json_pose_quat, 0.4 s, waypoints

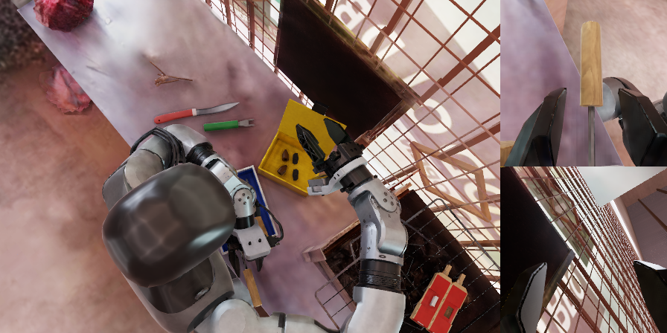R 320 29 272, 14 98 -16, -82 21 53, 65. L 73 -88 70, -47 -72 -51, -88 40 24, 40. Camera 89 -77 867, 16 20 -97, 78 -63 0
{"right": {"position": [0.320, 0.029, 0.272], "rotation": [0.352, -0.317, 0.692, 0.545], "gripper": 0.065}, "left": {"position": [0.073, -0.088, 0.070], "rotation": [0.464, 0.518, -0.697, 0.174], "gripper": 0.040}}

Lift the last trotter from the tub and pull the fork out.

{"right": {"position": [0.321, 0.030, 0.273], "rotation": [0.353, -0.317, 0.691, 0.545]}, "left": {"position": [0.060, -0.107, 0.052], "rotation": [0.464, 0.522, -0.695, 0.171]}}
